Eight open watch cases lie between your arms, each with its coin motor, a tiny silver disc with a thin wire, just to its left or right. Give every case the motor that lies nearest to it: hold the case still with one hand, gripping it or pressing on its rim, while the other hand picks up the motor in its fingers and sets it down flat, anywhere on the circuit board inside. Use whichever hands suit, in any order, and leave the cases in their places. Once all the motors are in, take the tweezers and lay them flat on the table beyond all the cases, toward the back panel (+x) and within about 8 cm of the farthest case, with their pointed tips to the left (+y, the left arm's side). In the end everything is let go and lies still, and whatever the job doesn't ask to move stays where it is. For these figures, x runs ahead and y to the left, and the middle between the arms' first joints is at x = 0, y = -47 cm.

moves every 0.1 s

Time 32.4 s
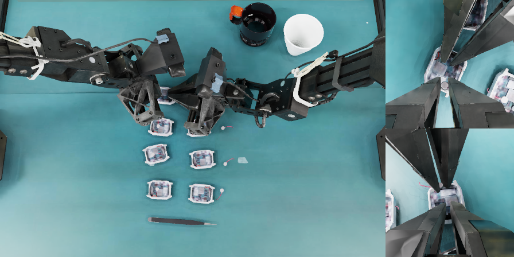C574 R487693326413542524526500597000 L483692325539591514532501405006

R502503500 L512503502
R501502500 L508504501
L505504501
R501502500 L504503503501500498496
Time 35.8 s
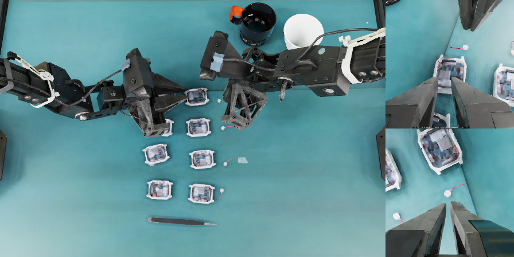C574 R516690322460590514531500595000 L497690324586544526529500404012

R498497500 L500497499
R498498500 L500497499
L500497500
L500497500
L501496500
L501497501
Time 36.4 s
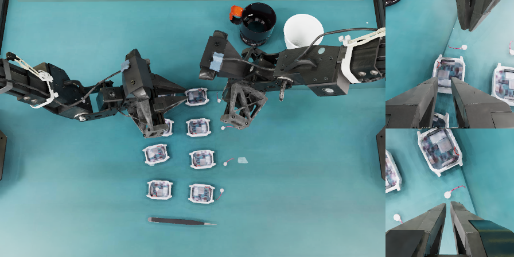C574 R516690323459590514531500595000 L497689323586543526528501404012

hold
R499498499
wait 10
R498504501499500500516 L505501502500500501489
R496509501499500500516 L509503502500501501489
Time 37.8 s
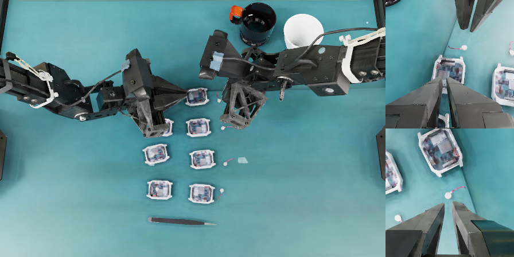C574 R515690323458590513531500595008 L497689324586543526528501404001

R494513502500499500513 L511504502
R495519502 L509507502
R496517502 L504512501
R498515501 L502514500
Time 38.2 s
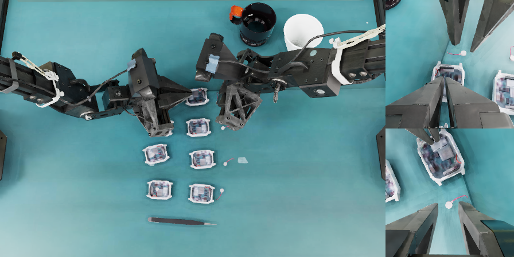C574 R513694323458590513531500595015 L499690324587543525528501404000

R499512501 L502513500
R500512500 L502513500
R501510500 L502511500
R501507500 L501507500
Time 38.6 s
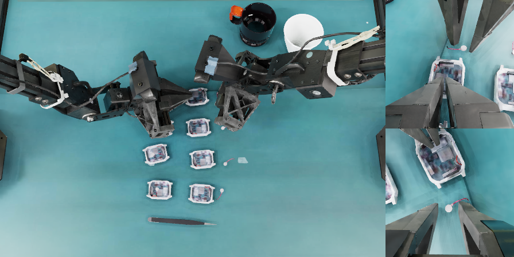C574 R513695323458590514531500595015 L499692324587543525527501404000

R501505500 L501506500
R502507499 L501506500
R502507500 L501506500
R501504500 L501506500
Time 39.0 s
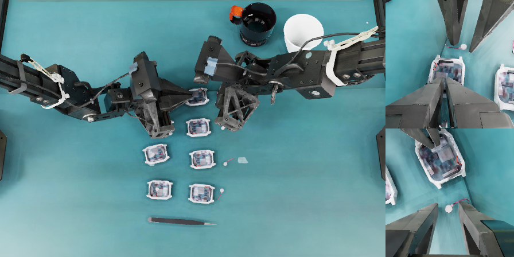C574 R513696323458590514531500595015 L499693324587543525527501404000

R502503500 L501504500
R502504500 L500503501
R502504500 L499502501
R502503500 L499503500
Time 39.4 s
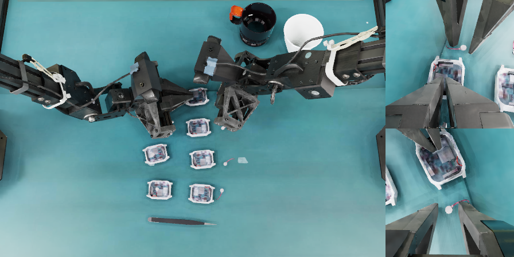C574 R512696323458590513531500595015 L500693324587543525527501404000

R502504499
R503504500
R502503500
R502504499 L499502500
R503504499 L499502501
R502503500
R502503500499500499485
R503503499500500498485 L498501500
R503504500500500498494 L499500500
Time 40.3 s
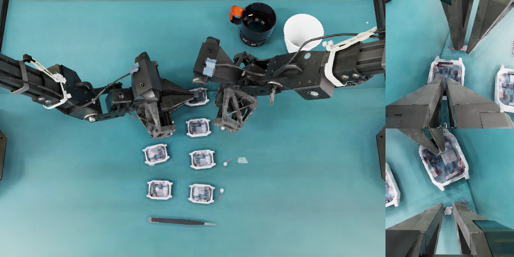C574 R512696323458590513530500595005 L500693324587543525527501404000

R504504501 L499501500
R503503501 L499500500
R504503500
R502495500
R499486498 L499501500
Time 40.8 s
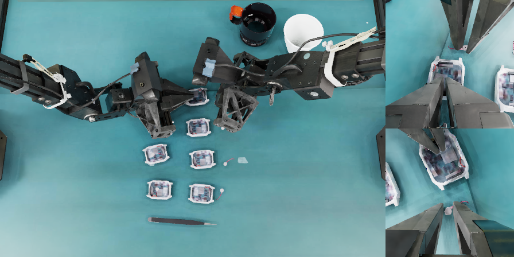C574 R512696323458590513530500596005 L500693324587543525527501404000

R493481497499499499496 L499501500
R484477497 L499501500
R473481501500498503496 L499501500
R465486505501499503496
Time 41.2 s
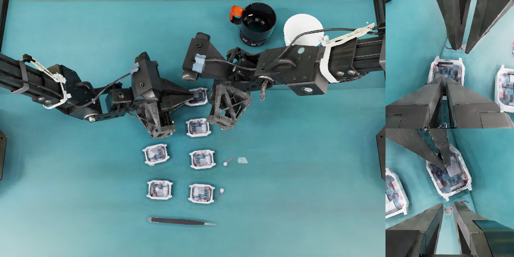C574 R509692322460591512529500596005 L500693324587543525527501404000

R471495505
R481501504
R489502501
R494505500
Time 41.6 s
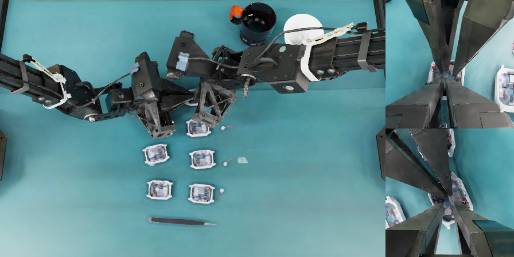C574 R502693324460591512528500596005 L500693324587543525527501404000

R496503502
R497502503
R498501502
R498500501
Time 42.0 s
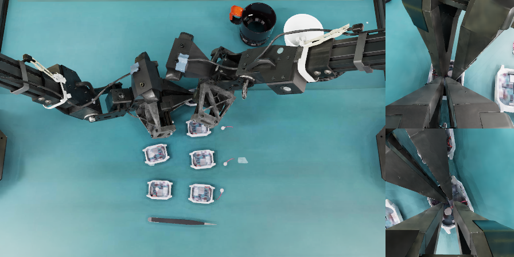C574 R501694324459590512528500596005 L500693324587543525527501404000

hold
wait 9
R499497501500500500514
R500495501500500500506
R500491501 L500496500
